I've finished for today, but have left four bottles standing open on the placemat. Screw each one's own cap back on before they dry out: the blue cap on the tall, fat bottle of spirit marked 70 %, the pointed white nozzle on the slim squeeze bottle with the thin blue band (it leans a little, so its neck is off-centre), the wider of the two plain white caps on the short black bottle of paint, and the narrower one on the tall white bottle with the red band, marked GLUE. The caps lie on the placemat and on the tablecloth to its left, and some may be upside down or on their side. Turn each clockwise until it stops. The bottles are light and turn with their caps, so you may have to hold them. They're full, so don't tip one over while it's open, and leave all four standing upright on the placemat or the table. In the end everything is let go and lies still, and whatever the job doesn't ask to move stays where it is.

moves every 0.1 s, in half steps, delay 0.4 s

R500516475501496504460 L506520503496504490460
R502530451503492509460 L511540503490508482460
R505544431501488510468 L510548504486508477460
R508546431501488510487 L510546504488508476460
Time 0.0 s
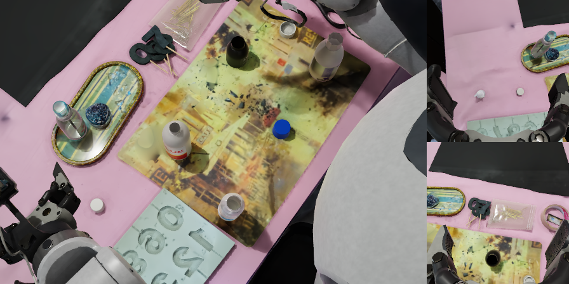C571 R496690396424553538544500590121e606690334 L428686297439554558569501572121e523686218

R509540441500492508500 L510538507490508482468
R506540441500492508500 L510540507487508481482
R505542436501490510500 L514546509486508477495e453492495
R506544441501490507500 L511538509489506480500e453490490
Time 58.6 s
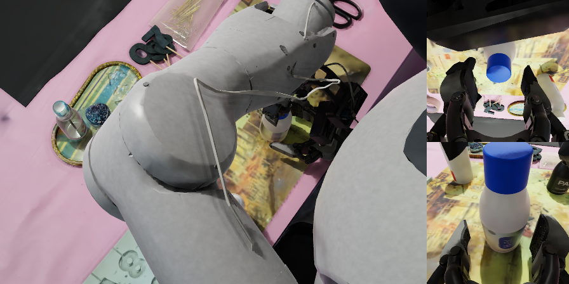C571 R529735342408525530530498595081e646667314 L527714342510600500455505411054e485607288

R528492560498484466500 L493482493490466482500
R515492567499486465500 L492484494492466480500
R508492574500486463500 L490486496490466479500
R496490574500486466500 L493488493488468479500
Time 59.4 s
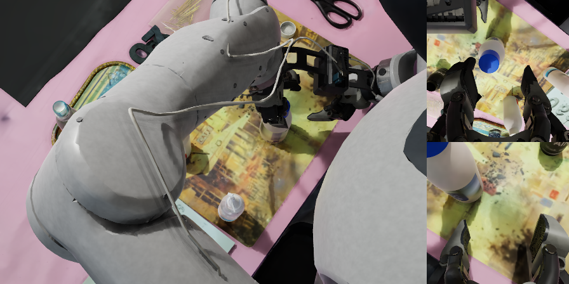C571 R543736360430571507505496600081e655656337 L527707338538593499501499400054e476604280

R477496573502490465500 L492488500488468479500
R474496573502490465500 L492490500486468480500
R472496577505490465500 L494488500486468480500
R474496570505492468500 L493488501487472481500
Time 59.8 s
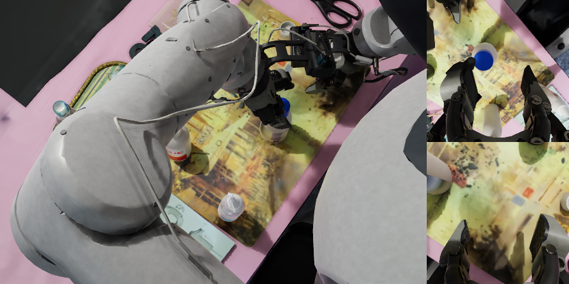C571 R542736373452588501496496600081e646662352 L526704338551586500522487403054e473604277

R475496561505494473500 L493492501489476486500
R478496546503496480500e439490557 L494494503492480489500
R484496524500498492500e468476548 L496496504496486493500
R494496528503498489500 L496496504497488494500
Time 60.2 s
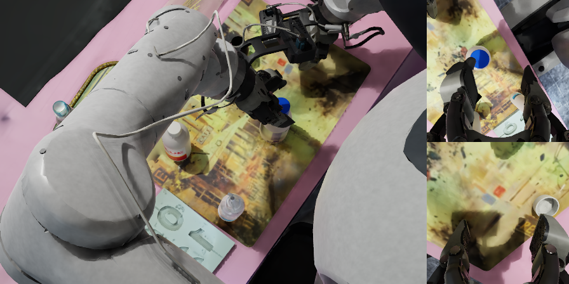C571 R539737386477597499488498599081e631667368 L526702337562578503538473411054e470605274

R497500525502498487500 L499496504496488493500
R490500521500498492500e470486529 L496496504494488494500
R491500517500500492500e474476534 L496496504496490496500
R498498524502500490500 L496496504497490497500e490508487
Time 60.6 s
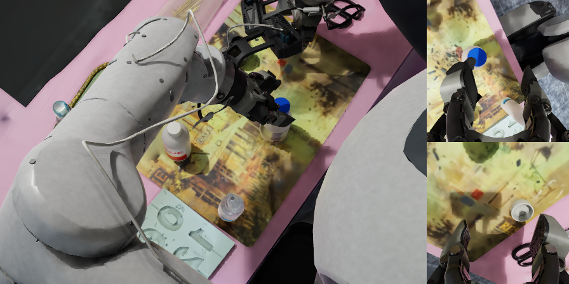C571 R537737392488599500485498599081e621666376 L526701337567574506544467416054e469605273

R496498521502498490500 L496496504499490496500e489510486
R494500517500498492500 L500494506499490493500
R491500511500500494500e480478525 L500494506499492496500
R496498507e490476524 L497498506
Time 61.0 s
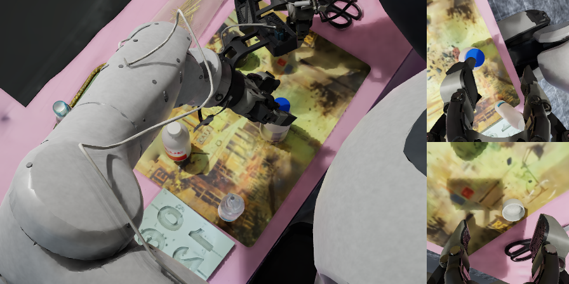C571 R536737396495600500484499599081e615664381 L525700336569572507547462420054e468606272

R503496511 L497500506
R501498507 L497498506
L497498506
L499498504
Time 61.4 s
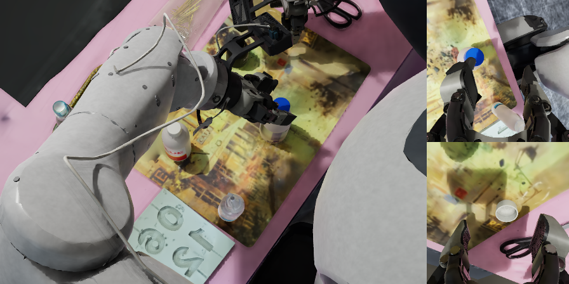C571 R535737397500600500483500598081e612663383 L525700336571570508549460422054e467607270

hold
hold
hold
hold
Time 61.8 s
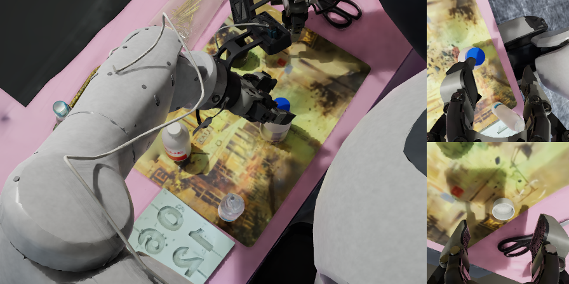C571 R535737398500600500483500599081e612662384 L525699337571570509550460423054e467607270

R503512500500500500471
R503520500500500500471
R506524497499500499481
R504522496e498482513
R503520497e500478517
R506514506
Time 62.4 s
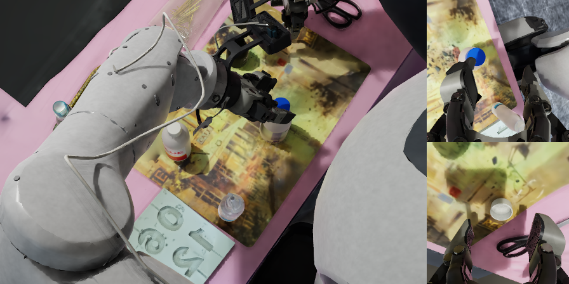C571 R536739399500600501483499599056e611661384 L525699337571570509550460423054e467607270

R504512504
R503514500
R503510500
R501506496e500488508
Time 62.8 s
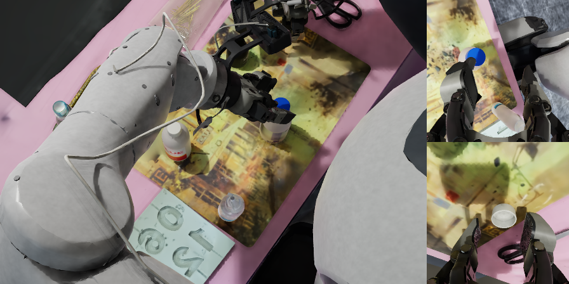C571 R536742398500600500483500599054e611660386 L525699337571570509550460423054e467607270

R499504496e500488508
hold
hold
hold
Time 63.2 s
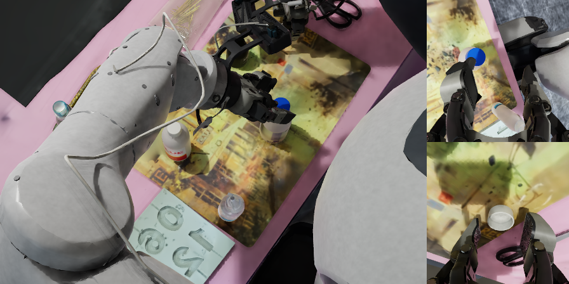C571 R537744398500600499484501599054e611660386 L525699337571570509550460423054e467607270

hold
hold
R501502499500498500460
R501502499500498500460
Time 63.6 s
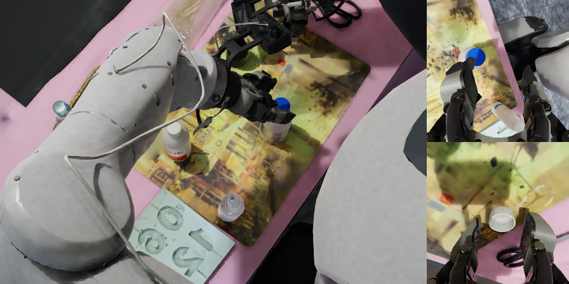C571 R537744399500600500483500599054e611658387 L525699337571570509550460423054e467607270

R500502500500500500460
R500502500500500500469
R500500500500500500469
R500500500500500500469
hold
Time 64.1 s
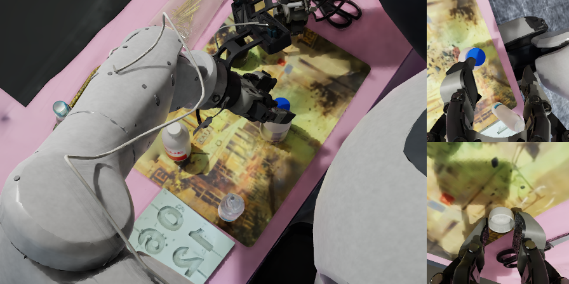C571 R537744399500600500483500599031e611658387 L525699337571570509550460423054e467607270

hold
R500498500
R500494500
R500494500
R500496500
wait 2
R499496499
R499496499
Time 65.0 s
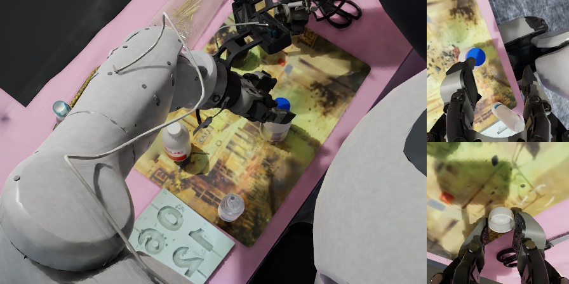C571 R537744399500600500483500599031e611658387 L525699337571570509550460423054e467607270

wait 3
R496486484493496513490 L500498500496490493500
R492474469484492527490 L500494500492480489500
R498466466483488531490 L497496500490476487500
R502466465484488530490 L499496499492476486500e481516471
R502466465483490528490 L499496499492476486500e478520469
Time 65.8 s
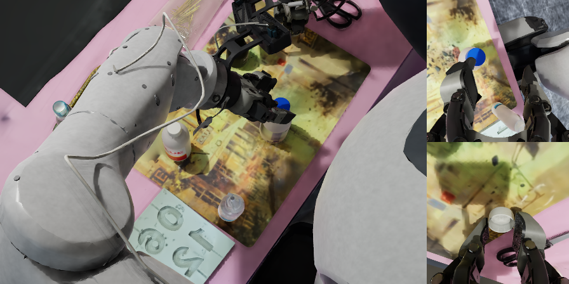C571 R536743397496600497482502598031e613656387 L525699337572569511551459425054e466607269

R500468463481490529490 L501492499490476484500
R502468465483490531490 L503490500492476486500
R503468463483488528490 L501492499492476486500
R503468463483488528490 L500494497492476486500
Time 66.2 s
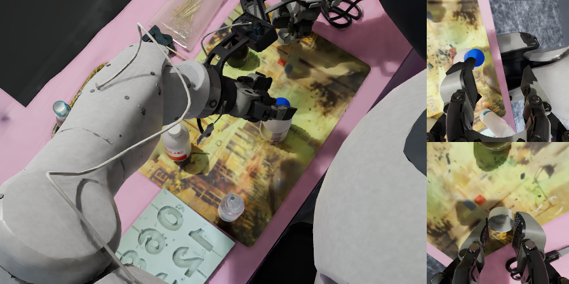C571 R533736389474595483473510596031e622648388 L525698337575563520559449438054e464608265

R500468463481490529490 L500494497492476486500e483518469
R502468462483490528490 L500494497492478486500e483520466
R500470463483490528490 L503490500490478484500
R499470459481488529490 L501490501490476484500
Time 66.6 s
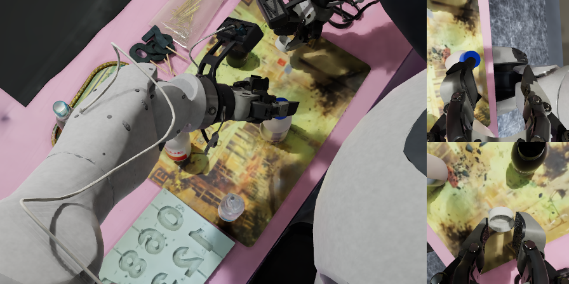C571 R531728381454583468462515591031e628638389 L525696338577557529563439452054e461610260

R502472462481488527490 L500492500492476486500
R500472463481490527490 L501492499492476486500
R498470463481490529490 L501492499492476486500
R498472460481490529490 L500494497492476486500
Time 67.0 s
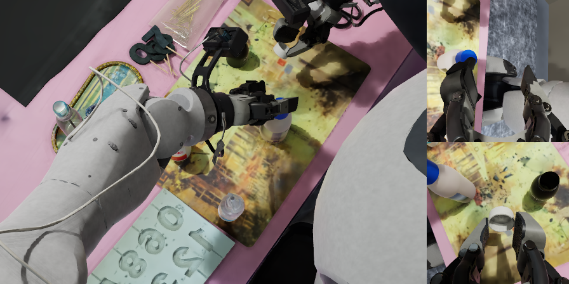C571 R530720372440565454452517586031e631633389 L525695338577551539563430467054e458613255

R496470459478490529490 L500494497492476486500e489518466
R496470459478490529490 L500494497490476484500e490520465
R493470462480490531490 L503488500492476483500
R492470460480490531490 L500490500492476486500
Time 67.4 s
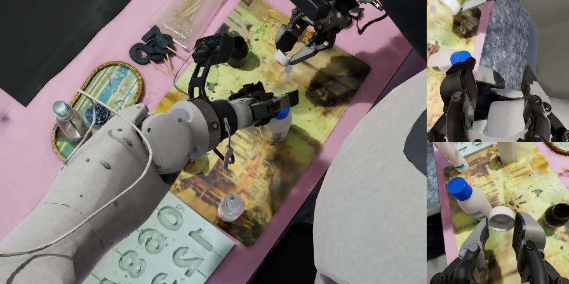C571 R529713365432544441441515579031e631635388 L525693339573546550561422483054e456614250

R492468460478490529490 L501490499492476486500
R492468460478490529490 L501490499492476486500
R489466460480490531490 L501490499492478486500
R489466460480490531490 L500490500493478484500
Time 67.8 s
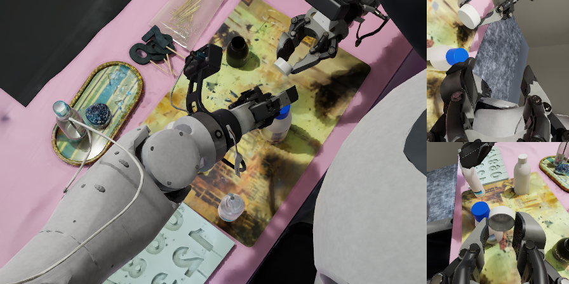C571 R528705357430519431432512572031e630642386 L525692338568543559554416499054e455617244

R489466460480490531490e472544491 L500490500493476484500e496522470
R492480477487494518490e477522500 L501494499494486491500e499518479
R492484480490494515490 L503492500497488491500
R493478479488494520490 L499492501497486491500
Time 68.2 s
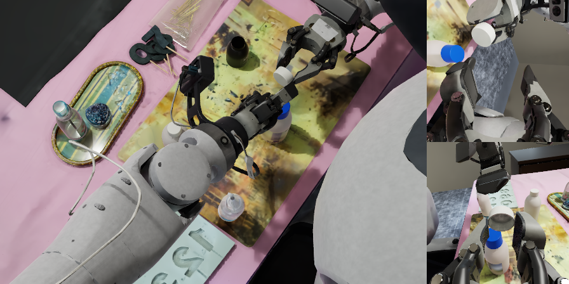C571 R527698349435494425424506565031e628651383 L524690339562540568545411512054e454618239

R492480474488494520490 L501496499494486491500
R495490486493496510490 L500496500497492494500
R494490489494496508490e482508504 L500496500499494496500
R496490490493496510490e479506507 L499496501499492496500
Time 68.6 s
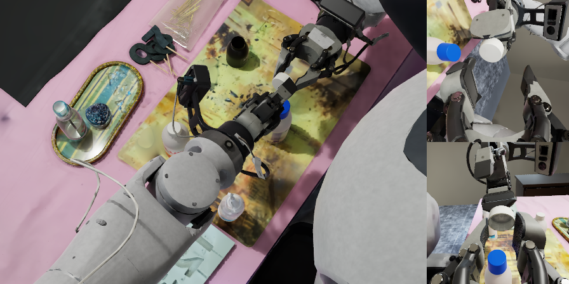C571 R526693343440478423421500561031e624657382 L524689338556539573537409520054e454621236

R496490487494496511490 L500496500497492494500
R496492487496496510490 L500496500497492494500
R496490490494496508490 L499496501499492496500
R496492490494496508490 L499496501499494496500
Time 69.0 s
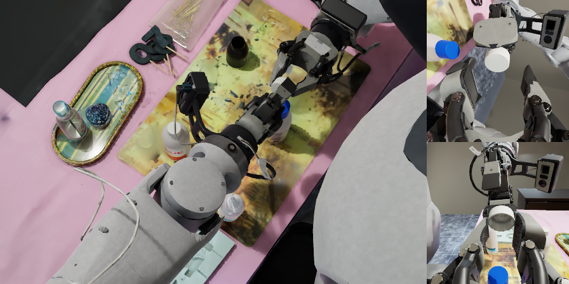C571 R525690341445469423419497559031e621660381 L524689338553539575533409525054e454622235

R496494490496498507490 L499496501499494496500
R497496494
Re494498506
hold
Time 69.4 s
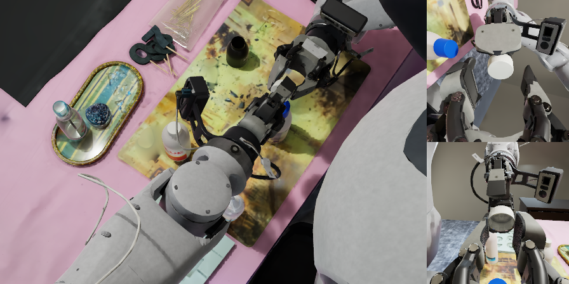C571 R525688339449463422418494557031e618662381 L524689338551539577528408528054e454623234

hold
hold
hold
L500500500500500500460
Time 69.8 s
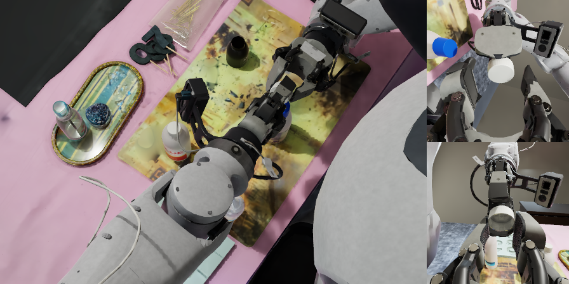C571 R524688338450461423418493557031e617663381 L524688338550539578527408528054e454623233

L500500500500500500460
L500500500500500500460
L500500500500500500469
L500500500500500500469
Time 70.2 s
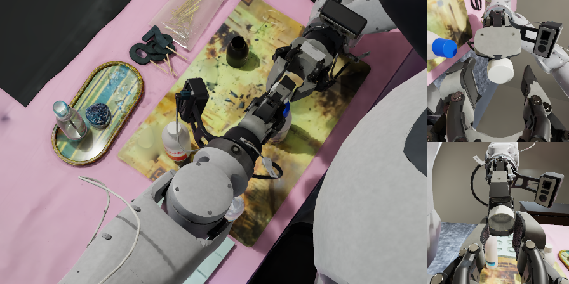C571 R524688338450461423418493557031e617663381 L524688338550538578527408528042e454623233

L500500500500500500469
hold
hold
hold
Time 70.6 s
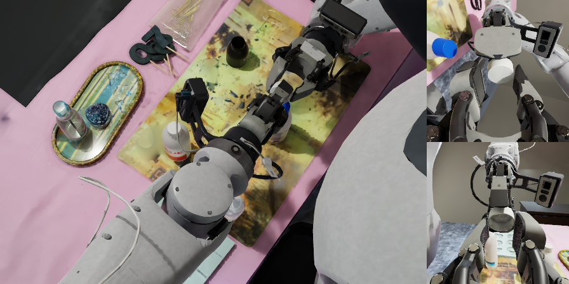C571 R524688338450461423418493557031e617663381 L524688338550538578527408528033e454623233

hold
R500502500500500500540
R500502500500500500540
R499502501500500500535 L499502501
R499502501500500500515 L497502500
R501516516503510494500 L487512504487490501490
R503530528504518490500 L477520508473480501490
R508540537506522486500 L476518512472478500490
R507542541504524484500 L476518515473478501490
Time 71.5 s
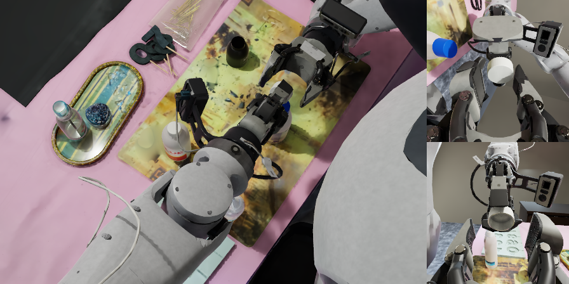C571 R524688338450461423418493557070e618663381 L524688338550539578527408529033e454623234

R509544544504524484500 L474524514472478503490
R509546544506524486500 L474522517472478500490
R508546543506524486500 L473522518472478500490e505510526
R508544543506524486500 L471522519472476503490e507512530
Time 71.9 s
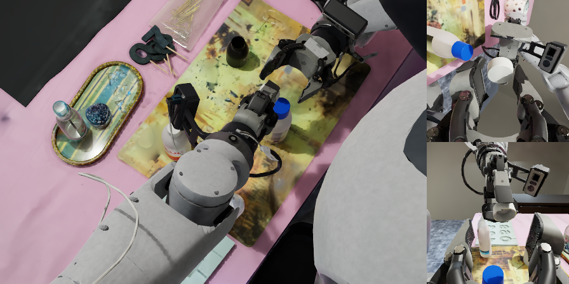C571 R524695345436468430427497568070e621661381 L518694340537555575521417551033e454622236

R508544543504524484500 L474524520473476501490
R508546543504524484500 L477526520472478500490
R509546541506524486500 L474528520470476501490
R509546541504524487500 L473526521473476501490
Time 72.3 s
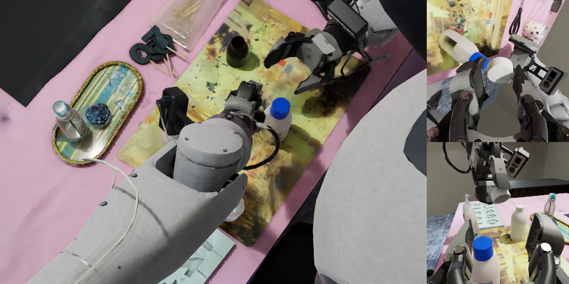C571 R525703353422477442440501580070e625658380 L512700343524571566511431571033e455622242

R507544541504524487500 L476526521472478500490
R507546541506524486500 L474528520470476501490
R505544540506524486500 L474524522472476503490
R507544541504524484500 L476526521470476501490
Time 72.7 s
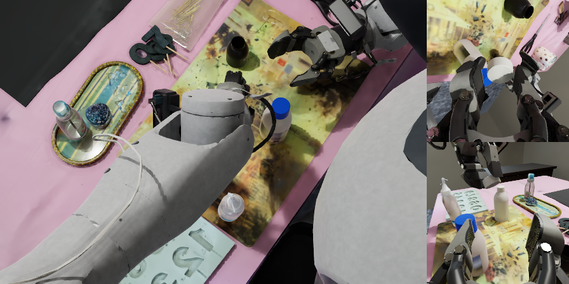C571 R526712362412486455455503589070e628657379 L507706345514584552497448585033e457623251

R505544540503524486500 L474528522470476501490
R504544538504524487500 L474528522470476501490e536516557
R503526520501514493500 L484516515484486501490e524512533
R501522516501510493500 L489514514487488501490
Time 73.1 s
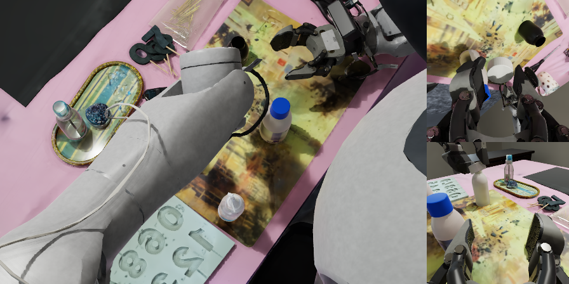C571 R526721370404497472471503596070e630657378 L501712348506594533482468593032e462625261

R500526523503514492500 L486518511483486500490
R501528524503514492500 L484520513482484501490
R501516513501508496500 L489514506490490501490
R500512511500508497500 L493510504492494500490
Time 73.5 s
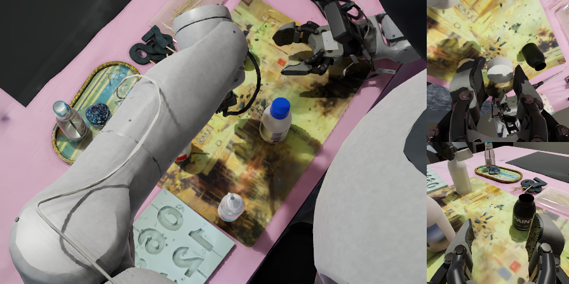C571 R527727376402504483483502599070e631658377 L497716351502598519470482594032e467626270

R498514513501508496500 L490512504489492500490
R500516511501508496500 L490510507490492501490
R500512511500506497500 L493510504493494501490e521496521
R501512510500506497500 L493510504493494501490e520498520
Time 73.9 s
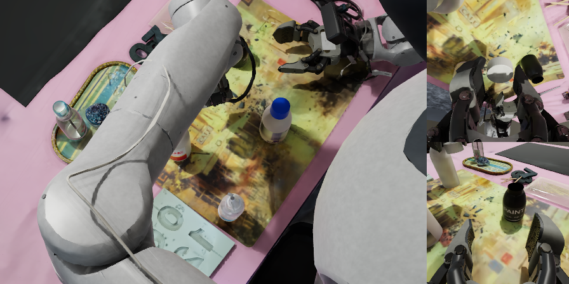C571 R527731379401508491491501600070e631659376 L495718353501600510463491593032e472627276

R500512511501506496500 L490508504491494503490
R500512511501506496500 L491508506491494503490
R500508506 L496508501496496501490
R501504501 L497504500
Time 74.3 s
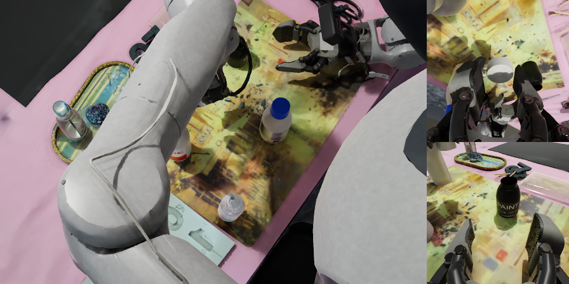C571 R527733381401511495495501600070e631660376 L494720354501600504459497591032e475628279

hold
hold
hold
R472506503
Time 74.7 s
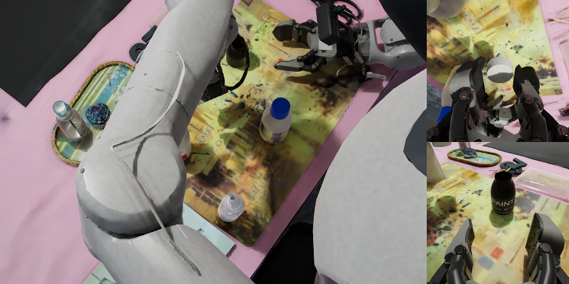C571 R526735382401512497497500600070e630661375 L493721354500600500456500590032e478628282

R445512501
R432506499
R456502498
R466502500
R467506498
R465504498
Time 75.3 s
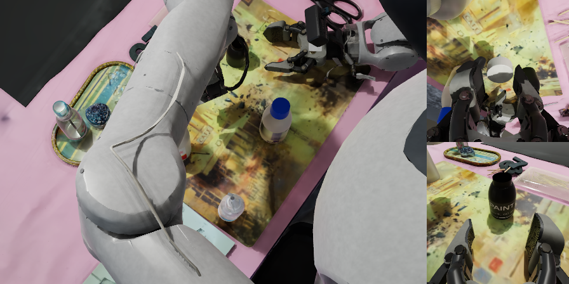C571 R519737383401513498498500600070e628664374 L493721354500600500456500590032e478628282

R472504497
R479504498
R482502498
R482502498
